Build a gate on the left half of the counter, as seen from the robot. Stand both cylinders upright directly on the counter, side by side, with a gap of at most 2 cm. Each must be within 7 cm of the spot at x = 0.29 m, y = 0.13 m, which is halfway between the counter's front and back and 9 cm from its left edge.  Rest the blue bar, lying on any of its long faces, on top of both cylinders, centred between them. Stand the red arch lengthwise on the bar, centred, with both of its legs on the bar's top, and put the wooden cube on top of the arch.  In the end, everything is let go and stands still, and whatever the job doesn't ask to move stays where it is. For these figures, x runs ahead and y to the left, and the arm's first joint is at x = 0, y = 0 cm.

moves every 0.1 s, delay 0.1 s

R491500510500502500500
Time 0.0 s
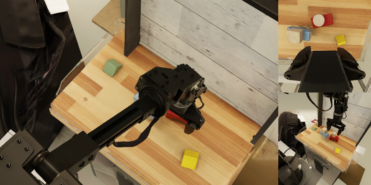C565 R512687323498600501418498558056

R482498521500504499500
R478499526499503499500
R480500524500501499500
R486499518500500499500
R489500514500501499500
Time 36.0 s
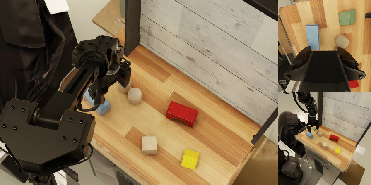C565 R480702343499600497425497434055

R486502499
R488502499
R493500500
R495502500
R496503500
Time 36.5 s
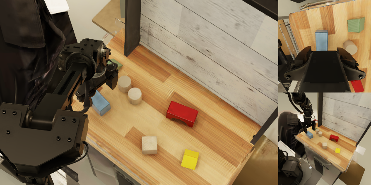C565 R475703342499600497426497433055

R495505499
R495506499
R495506499
R496504499
R499503498
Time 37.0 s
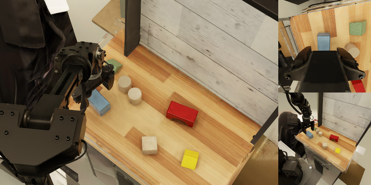C565 R473704342500600499426499433055

R500501500
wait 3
R500507500
R500512500
R500513498
R500510498
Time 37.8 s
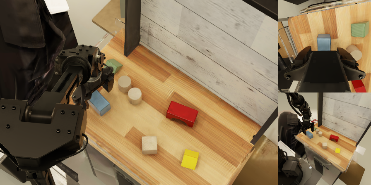C565 R473708342500600499426499433055

R499509499
R500508499
R500508499
R499508499
R500506499
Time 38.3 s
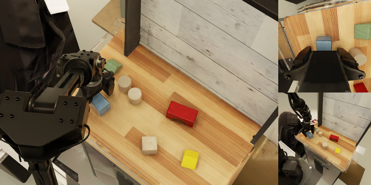C565 R473712342500600499426499433055

R500503499
hold
hold
hold
R499500500500499500460
R500500500500500500460
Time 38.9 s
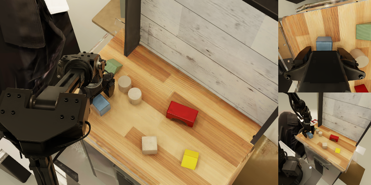C565 R473713342500600498426499433048

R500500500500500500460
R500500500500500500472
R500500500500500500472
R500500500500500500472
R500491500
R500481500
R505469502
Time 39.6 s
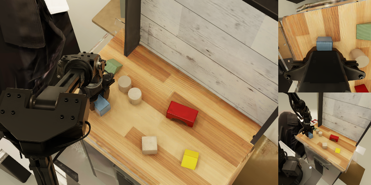C565 R473712341500600497426498433028

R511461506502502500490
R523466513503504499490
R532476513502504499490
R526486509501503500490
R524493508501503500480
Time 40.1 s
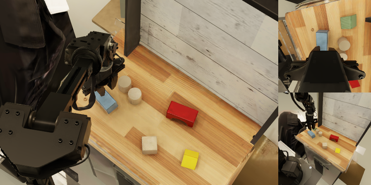C565 R479699344499600497424498435010

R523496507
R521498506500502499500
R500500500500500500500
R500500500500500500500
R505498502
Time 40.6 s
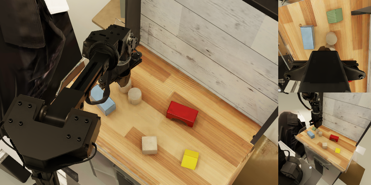C565 R486698346499600498423498437000

R504498501
R502498500
R490500495500500500540
R480500492500499500540
R482500492500499499535
R485501495501499499515
R488504496
R490505496
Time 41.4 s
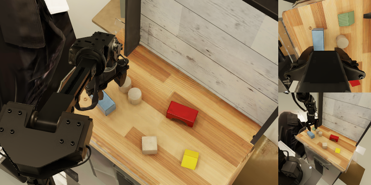C565 R479700343499600497423497437045

R492503497
R495504498
R497504500
R498506499501499499500
R498506499
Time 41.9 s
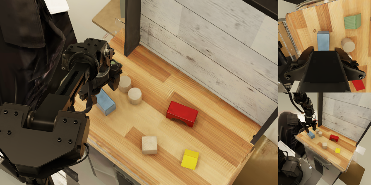C565 R477703342499600498423498436045

R499506499
R500504500
R500502499
hold
hold
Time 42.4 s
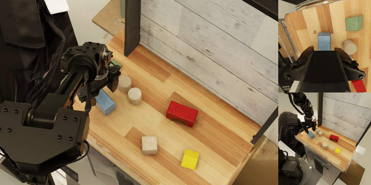C565 R476705342500600499424499436045

hold
R500506500
R500511500
R501513499
R500511499
R500508499
R500508499
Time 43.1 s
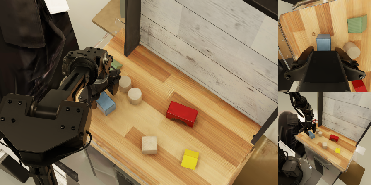C565 R476709342500600499423499436045

R501508499
R500508499
R500506499
R500503499
hold
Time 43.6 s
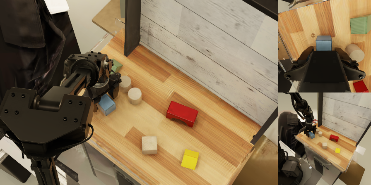C565 R476712342500600499423499436045

hold
hold
R500500501500500500460
R500500500500500500460
R500500500500500500469
R500500500500500500473
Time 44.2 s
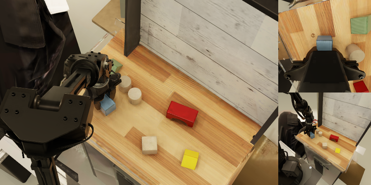C565 R476713342500600499423499436028

R500500500500500500473
R500500500500500500473
R500490500
R500481500
R504471502
R508463505501501500490
R520467511502502500490
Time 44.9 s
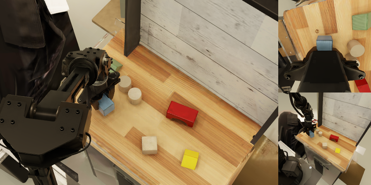C565 R476707341499600495424496436028

R528475513503502499490
R522486508502503499490
R520493506
R521496506501501500490
R519496506
